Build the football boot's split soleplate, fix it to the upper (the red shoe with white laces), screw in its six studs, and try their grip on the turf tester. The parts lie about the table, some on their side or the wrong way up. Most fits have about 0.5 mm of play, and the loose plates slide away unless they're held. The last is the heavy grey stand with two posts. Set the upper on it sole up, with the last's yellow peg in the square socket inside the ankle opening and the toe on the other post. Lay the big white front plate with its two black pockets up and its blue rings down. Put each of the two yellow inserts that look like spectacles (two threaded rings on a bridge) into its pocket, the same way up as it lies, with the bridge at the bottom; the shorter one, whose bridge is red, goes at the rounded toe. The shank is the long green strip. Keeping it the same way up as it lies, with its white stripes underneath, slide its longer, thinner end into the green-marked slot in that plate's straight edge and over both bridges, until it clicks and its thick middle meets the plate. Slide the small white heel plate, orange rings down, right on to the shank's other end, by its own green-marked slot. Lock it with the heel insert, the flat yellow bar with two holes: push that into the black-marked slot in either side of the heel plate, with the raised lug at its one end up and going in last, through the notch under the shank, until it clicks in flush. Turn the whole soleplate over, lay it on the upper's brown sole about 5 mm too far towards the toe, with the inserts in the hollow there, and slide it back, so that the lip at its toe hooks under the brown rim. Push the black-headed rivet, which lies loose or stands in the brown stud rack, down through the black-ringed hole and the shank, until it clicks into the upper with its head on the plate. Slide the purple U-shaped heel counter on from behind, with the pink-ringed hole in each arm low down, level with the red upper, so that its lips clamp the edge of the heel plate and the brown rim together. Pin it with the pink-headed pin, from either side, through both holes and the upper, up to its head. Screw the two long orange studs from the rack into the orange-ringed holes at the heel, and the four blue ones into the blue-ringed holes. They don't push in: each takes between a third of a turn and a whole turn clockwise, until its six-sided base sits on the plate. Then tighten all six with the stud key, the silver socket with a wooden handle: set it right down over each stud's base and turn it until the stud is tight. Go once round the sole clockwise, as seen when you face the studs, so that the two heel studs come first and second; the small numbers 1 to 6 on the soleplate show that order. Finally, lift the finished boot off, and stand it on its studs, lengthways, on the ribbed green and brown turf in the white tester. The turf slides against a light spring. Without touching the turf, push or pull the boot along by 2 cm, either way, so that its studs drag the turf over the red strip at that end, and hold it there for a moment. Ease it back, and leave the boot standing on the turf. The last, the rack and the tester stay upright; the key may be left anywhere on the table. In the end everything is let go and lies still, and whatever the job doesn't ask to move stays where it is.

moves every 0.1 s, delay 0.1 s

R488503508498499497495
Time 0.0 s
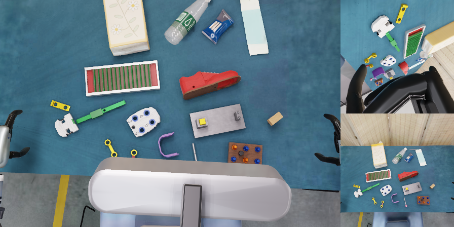C579 R602731276437566542508452587102e616662197 L395736284563567539495453588099e376666207

R476506516495498494495
R469506521494497494500
R481504514496498496500
R480504513496498496500
R477506517495498493500
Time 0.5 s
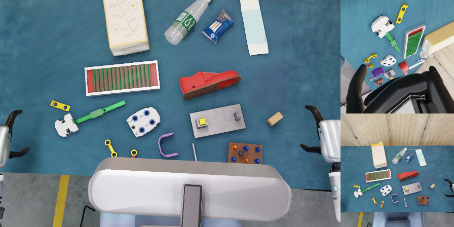C579 R592734283442574535501458591100e616660203 L395736284563567539495453588099e376666207

R469505521494497494500
R481504513496498496500
R480504513496498496495
R476507517494498494495
R466506521494497495500
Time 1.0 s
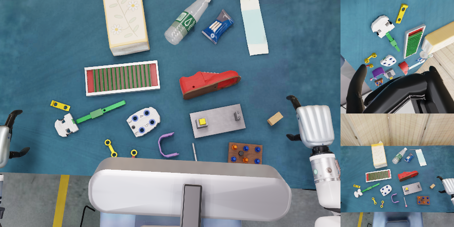C579 R581737292450583526493467594096e614659212 L395736284563567539495453588099e376666207

R479505513496498497500
R478505512496498497500
R475507516495498494500
R465507520494497495500
R478505513496498497500
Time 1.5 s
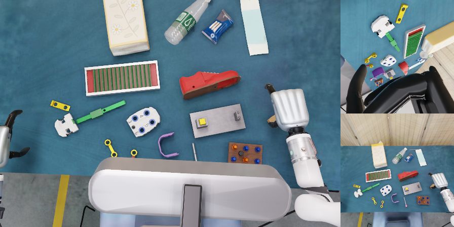C579 R569740301458590516487476596094e609659225 L395736284563567539495453588099e376666207

R478505512496498496495
R475507516494498493495
R465506520494497494500
R478504513496498497500
R478505512496498497500
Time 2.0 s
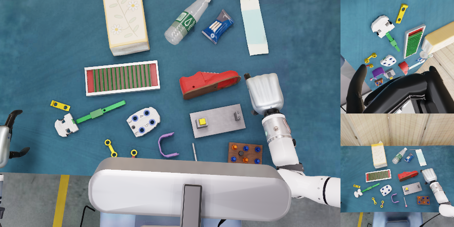C579 R557742309467594507481486597090e599658239 L395736284563567539495453588099e376666207

R475508516494498494500
R465507519494496493500
R476505512496497496500
R477505512496498496494
R475508516494498494495
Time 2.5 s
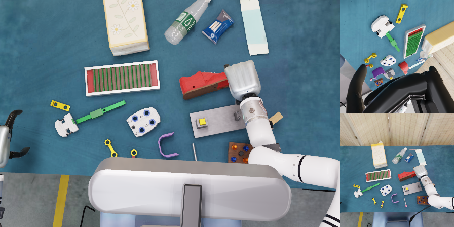C579 R546745316475597499476495597090e588656248 L395736284563567539495453588099e376666207

R468507517494497494500
R478506510495498496500
R482505507496498497500
R484505509496498496500
R483505508497498497500
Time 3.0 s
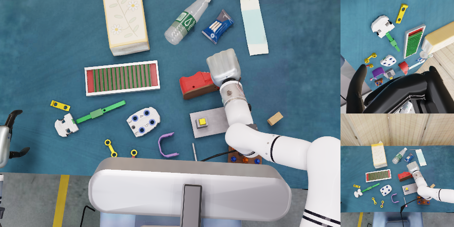C579 R536748325485598489473506596085e572653256 L395736284563567539495453588099e376666207

R486505505497499498500
R490504504498499498500
R491502504498499498500
R493503503
R493503503498499499500
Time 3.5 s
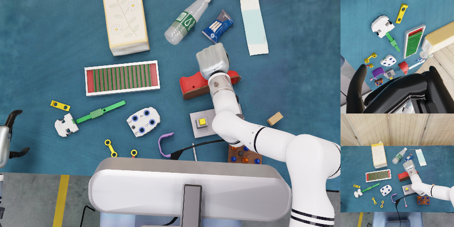C579 R530749328489598486472511595085e564653258 L395736284563567539495453588099e376666207

R494503502498499498500
R493502503
R494502501
R498502499
hold
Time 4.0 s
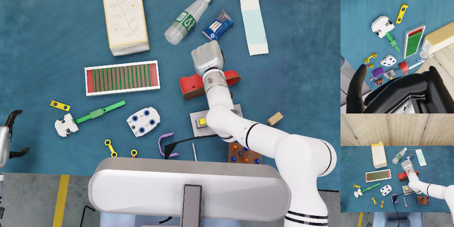C579 R528750330491598484472513595085e560654258 L395736284563567539495453588099e376666207

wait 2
R501510500
R501517501
R502518501
R501513501
R501510500
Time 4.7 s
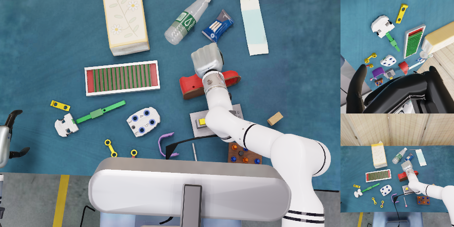C579 R528755330491598484471513595085e560658259 L395736284563567539495453588099e376666207

R500509499
R500508500
R500508500
R500508500
R500508499
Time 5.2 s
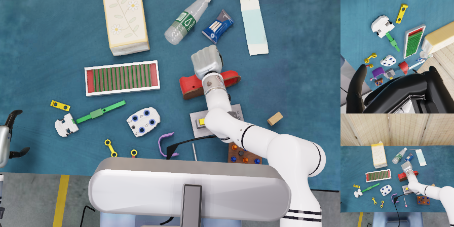C579 R528759330491598484471513595085e559662259 L395736284563567539495453588099e376666207

R500505500
R500503500
hold
hold
hold
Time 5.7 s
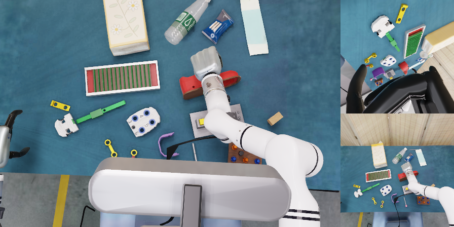C579 R528761330491598484471513595085e559664259 L395736284563567539495453588099e376666207

hold
R500510499
R500518498500500499500
R499518496
R499514498
R500512500
R500512499
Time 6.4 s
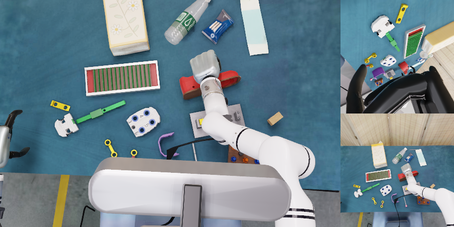C579 R528767330492598484472513595085e557669258 L395736284563567539495453588099e376666207

R499509498
R500507499
R500507500
R500507499
R499508498
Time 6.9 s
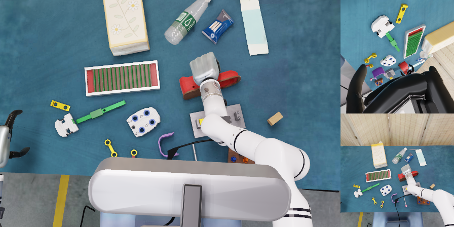C579 R528772329492598484472513595084e556673257 L395736284563567539495453588099e376666207

R499505499
R500502500499499500478
R500500500500499500478
R500499501500500500472
R500499500500500500482
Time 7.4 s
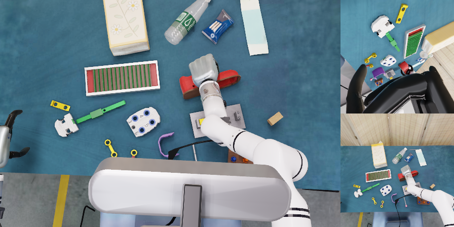C579 R528774329492598483471514595061e556675257 L395736284563567539495453588099e376666207

R500499500500500500484
R500499500500500500484
R500499501500500500484
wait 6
R500484500
R500469500
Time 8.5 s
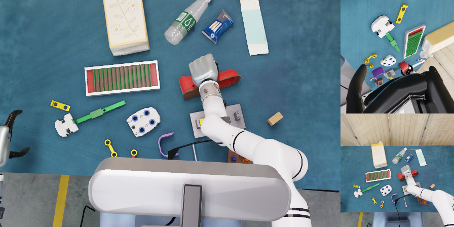C579 R527773328492598482470515594061e556673257 L395736284563567539495453588099e376666207

R501471503
R500472500499501501490
R496470494497501502490
R495462496497501503490
R497476498
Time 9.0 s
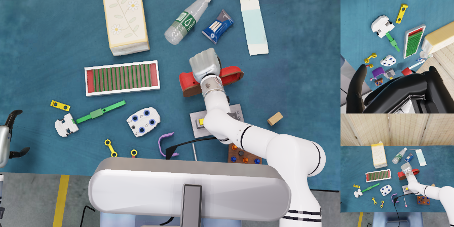C579 R527758327491598480471517594061e559659259 L395736284563567539495453588099e376666207

R496477496498500502490 L512499501501504497500
R495472491496500502490 L525498503501508494500
R494463494496500503490 L531498503501509494500
R497476497498500502490 L520499502501506496500
R493479492496499504490 L521500502501506495493
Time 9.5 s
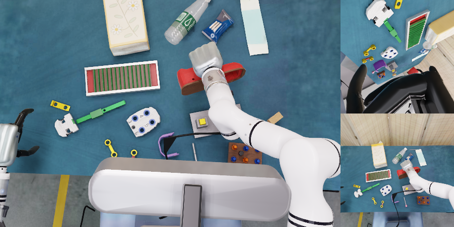C579 R525743325487596475470520593061e560643257 L404735285571562534499453588099e377667209

R490475486494498505490 L526499503501508494493
R487466487494499507490 L532498503502510494500
R492479491496499504490 L520499502501506496500
R488485488494498506490 L523499502501507495500
R483486480491496509490 L531499503501510493500
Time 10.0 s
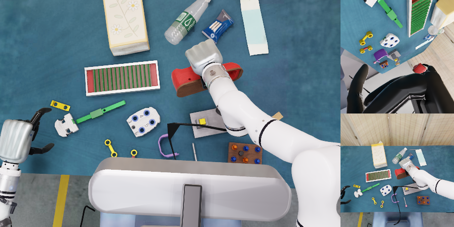C579 R521732320481592467466525590061e560631252 L415735285580554525506451587095e378670212

R480483482492496510490 L532498503502510494500
R480490482492496510490 L531498503502509494492
R477495480491496511490 L534498503502510492492
R479496482491497511490 L531499503501510493500
R479498482490498512490e535525507 L531499503502510493500
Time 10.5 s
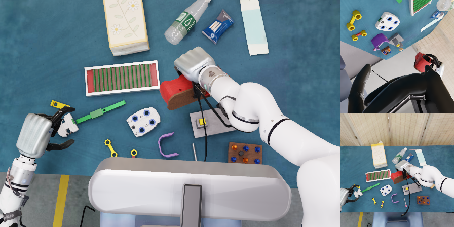C579 R511727311474584453452531582061e562627250 L431733287590542512514448584086e381675218

R479501480489498512490 L535498504502511493500
R480503479490497511490 L532498503502509494500
R480504480491496511490 L532497503502509493493
R479506480491495511490 L535498504502511492493
R479506481491495510490 L532498504502510493500
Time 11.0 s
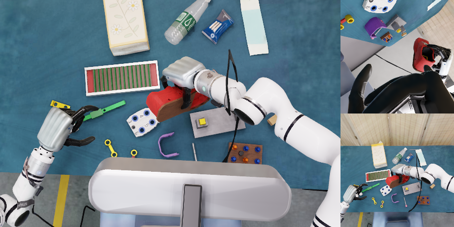C579 R502727302464571439440532573061e575640252 L447732288595530496521444580082e386681224

R479509482491494510490 L531498504502509494500
R478511482492494510490 L532497503502509493500
R480511481492495509490 L531497503502509494500
R487506488495496505490 L519499502501506496500
R489506492496497505490 L514499500501503498495
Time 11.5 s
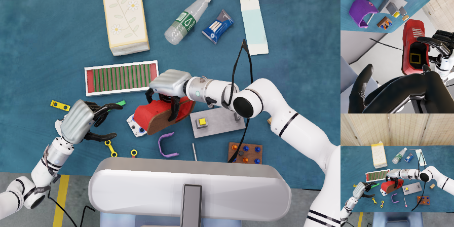C579 R493731295462558428428530562061e577657254 L462731289596520482526439575080e393688231

R488508492497496505490 L514500500501502498495
R488509490496497505490 L515499499501503497500
R490506491496497504490 L513500499501503498500
R492504493497498503490 L510500500
R493504494498498503490 L508500500
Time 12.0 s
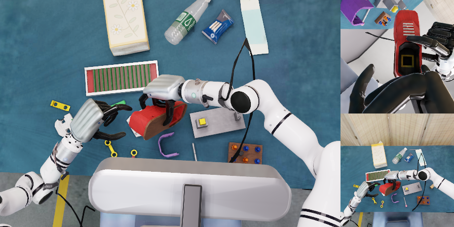C579 R489735292464554424422528557061e576665254 L468731289596517478527438573075e397691233

R493504495498498503490e497516498 L508500500500501499500
R493504495497499503490 L508499500
R493505494498498503490 L508500500500502499500
R496503495 L505500500
R497500497 L503500500
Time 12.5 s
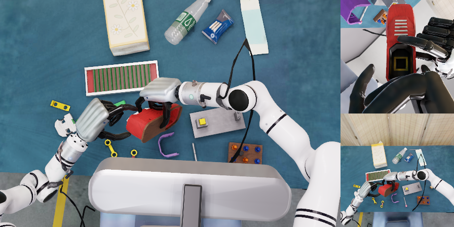C579 R486737290464551421419525553061e574671254 L471731289596516476528437572075e398692234

R498499498
R498499498
R497500498
R498500499
R498499499
hold
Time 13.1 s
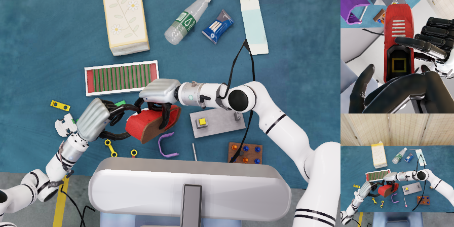C579 R486737290464550421419525553061e574671254 L472731289596515476528437572075e399692234

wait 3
L507501499500499499500
L512502498499498499500
L513503498
L509502499
L505501500
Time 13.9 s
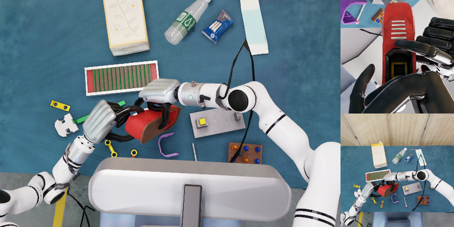C579 R485737290464549421419525553061e574671254 L476732288596515477527437573075e400694234

L504501500
L505501500
L507501499
L507501499
L506501499
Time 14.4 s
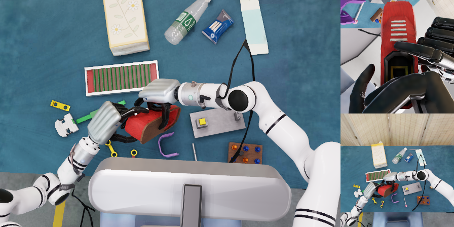C579 R485737290464549421419525553061e574671254 L479733287596515477527437573075e401695234

L503500500499499499480
L500500501499499500480
L499500501500499500474
L499501500500500500481
L499501500500500500482
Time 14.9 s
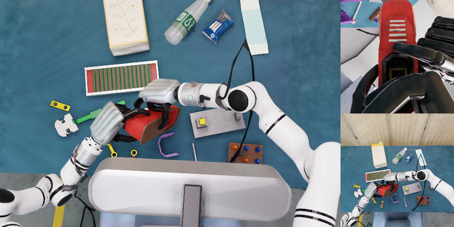C579 R485737290464549421419525553061e574671254 L481733287596514478526437574055e401695234

L499501500500500500482
hold
hold
hold
hold
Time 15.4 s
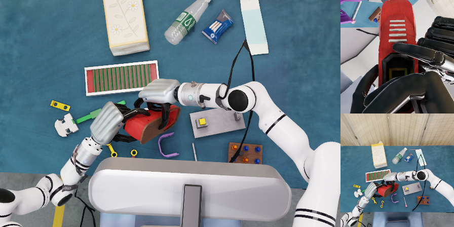C579 R485737290464549421419525553061e574671254 L481732287596514478526437573055e401695234

R501501500500500500514
hold
R501501500500500500518
R500502499500500500513
R500502499500500500508 L500498501
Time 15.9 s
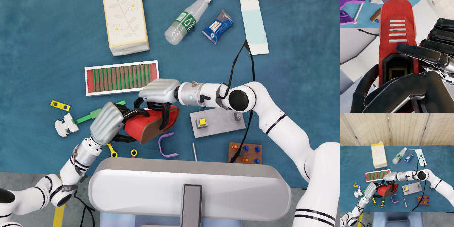C579 R485737290463549421419525553069e574671254 L480733287596514477527438574055e401696234

R500502498500499499505 L501498501
R503497506 L501498501
R506493512 L501498500
R505490513
R501494505
